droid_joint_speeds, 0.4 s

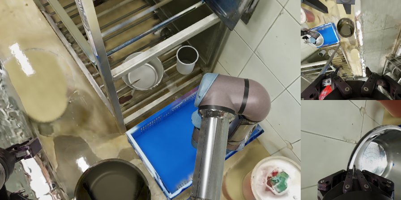R joints 62 -5 101 -235 -127 -69, 528 -530 316, 27 -81 -52, -26 46 -85, 4. L joints 72 -126 111 -103 -80 -16, 381 284 984, 49 2 -87, -3 100 0, 87. Camera 142 26 1682, 34 -11 -93, -30 -95 0

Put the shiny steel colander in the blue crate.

[0.00, 0.02, -0.01, 0.00, 0.00, 0.00, 1.00, 0.00, 0.00, 0.00, 0.00, 0.00, 0.00, 0.00]
